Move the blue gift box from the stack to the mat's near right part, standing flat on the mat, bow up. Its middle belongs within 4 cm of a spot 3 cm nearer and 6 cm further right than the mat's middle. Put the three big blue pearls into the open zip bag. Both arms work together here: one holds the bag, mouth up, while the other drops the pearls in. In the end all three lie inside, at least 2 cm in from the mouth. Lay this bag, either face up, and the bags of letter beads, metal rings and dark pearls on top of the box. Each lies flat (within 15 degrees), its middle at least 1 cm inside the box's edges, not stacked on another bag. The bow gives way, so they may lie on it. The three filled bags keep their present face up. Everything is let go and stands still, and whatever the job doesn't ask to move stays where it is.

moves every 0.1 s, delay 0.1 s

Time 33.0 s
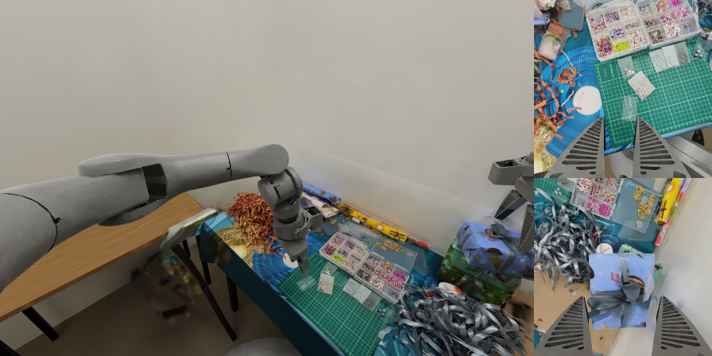C530 R672609359508600496539500592119e627515286 L528648359520597511546501411051e442535324 E500530

L511501506501503501500
L508502505501502501500
L505507502500502502500
L504507500499502502500e519486500
L504505500e517483500
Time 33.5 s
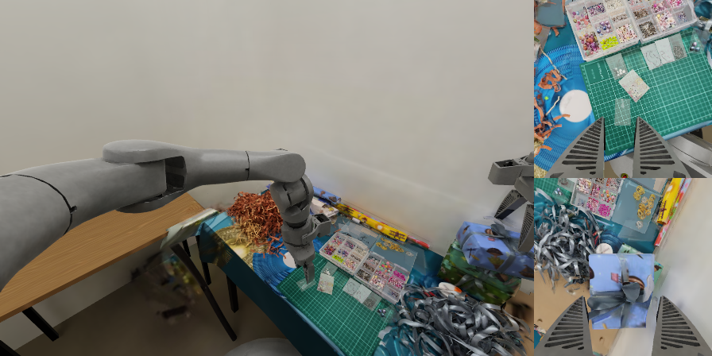C530 R672609359508600496539500592119e627515286 L531653358517598508541500409051e452530325 E500530

L507499505501502500500
L506501502
L503504502500502501500
L502505501e514492499
L502503501e512490499
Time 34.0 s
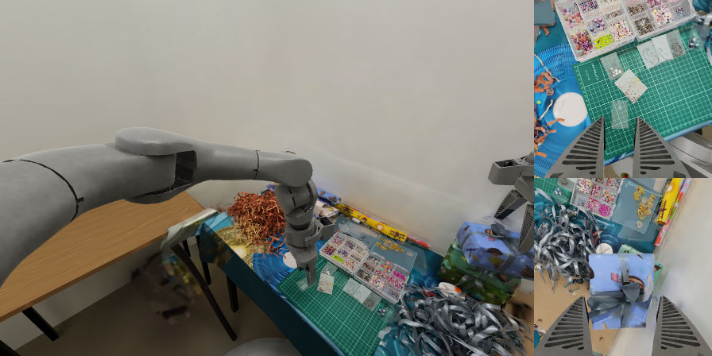C530 R672609359508600496539500592119e627515286 L533655358516598507539500408051e458526325 E500530

L504497504
L502498502
hold
hold
R498506500 L500507500
R497512500500501500500 L500513500499500500500
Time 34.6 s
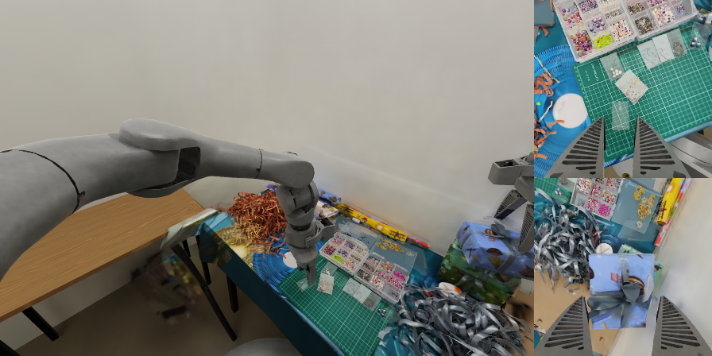C530 R672609359508600497539500592119e627516286 L534655358516598507538500408051e461523325 E500530

R497515498 L500516500
R498514497 L500514501
R499512497 L500512500
R500508497 L500508500
R500507498 L499507501e506500499
